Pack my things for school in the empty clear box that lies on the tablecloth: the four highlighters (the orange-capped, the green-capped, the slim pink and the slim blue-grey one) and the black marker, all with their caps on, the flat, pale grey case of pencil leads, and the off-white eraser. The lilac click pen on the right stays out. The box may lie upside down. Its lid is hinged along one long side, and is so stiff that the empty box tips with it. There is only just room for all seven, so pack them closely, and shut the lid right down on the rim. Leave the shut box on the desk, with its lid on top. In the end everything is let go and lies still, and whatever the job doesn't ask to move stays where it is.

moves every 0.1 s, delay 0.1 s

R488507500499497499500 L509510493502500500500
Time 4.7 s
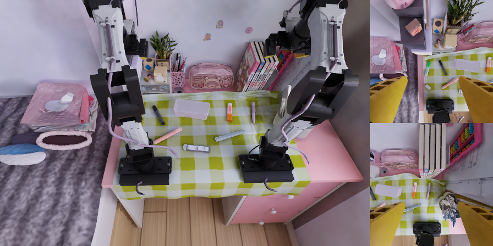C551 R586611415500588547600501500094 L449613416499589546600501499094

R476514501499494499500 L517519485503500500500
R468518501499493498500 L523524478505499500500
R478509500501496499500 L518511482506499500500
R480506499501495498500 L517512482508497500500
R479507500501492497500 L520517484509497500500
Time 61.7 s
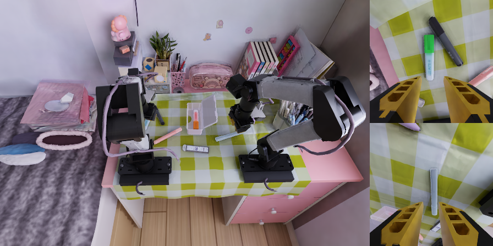C551 R552676385494599510531512406026 L456677399503597525598502479039

L496500500502501502500
L496499500
L496499500
L496499500
L496500500
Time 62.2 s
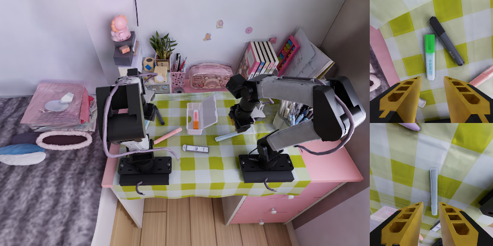C551 R552676385494599510531512406026 L456677399502596526598503478039

L498501500
L499501500
hold
hold
hold
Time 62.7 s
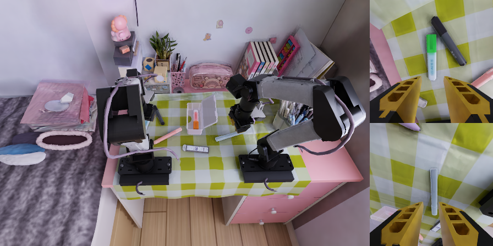C551 R552676385494599510531512406026 L455677399501596527597505478039

L499508502499500499500
L498516503498500499500
L499517501496500499500
L501519497493500498500
L500518499494500498500
L500518499494500498500
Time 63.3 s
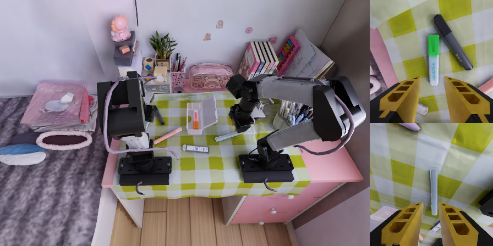C551 R552676385494599510531512406026 L454682401501597526598504479039

L501514497494500498500
L502512497495500498500
L502511498495500498500
L502513498494500498500
L502513498494500498500
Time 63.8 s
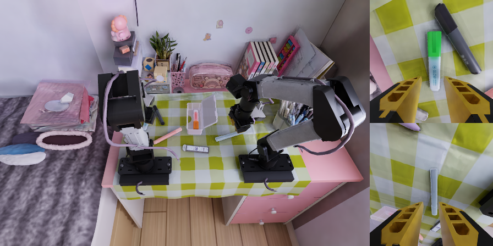C551 R552676385494599510531512406026 L454686400502598520598502478039

L502512499495500498500
L502509500496500498500
L502506500497500498500
L502503500
L502502501
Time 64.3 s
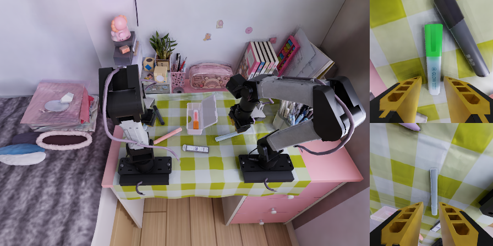C551 R552676385494599510531512406026 L454689400503599517598501478039

L502502501
L502502501
L502501502
L502500502
L501500502
